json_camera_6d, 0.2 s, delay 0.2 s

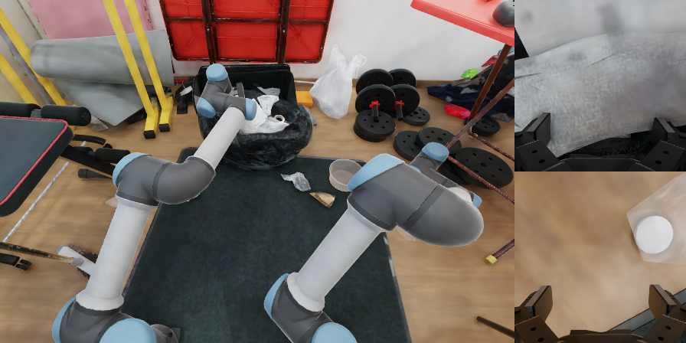R 613 115 1084, 0 64 77, -61 61 -51, 85. L -112 -274 1217, 15 35 92, 16 91 -37, 85. Camera 953, 1 -64 -77
{"right": {"position": [0.613, 0.115, 1.084], "rotation": [0.791, 0.471, -0.390, -0.611, 0.605, -0.510], "gripper": 0.085}, "left": {"position": [-0.112, -0.274, 1.217], "rotation": [0.975, -0.205, -0.082, 0.161, 0.913, -0.374], "gripper": 0.085}}

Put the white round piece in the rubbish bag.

{"right": {"position": [0.613, 0.115, 1.084], "rotation": [0.790, 0.472, -0.391, -0.613, 0.604, -0.509], "gripper": 0.085}, "left": {"position": [-0.143, -0.278, 1.146], "rotation": [0.975, -0.206, -0.083, 0.161, 0.913, -0.374], "gripper": 0.085}}
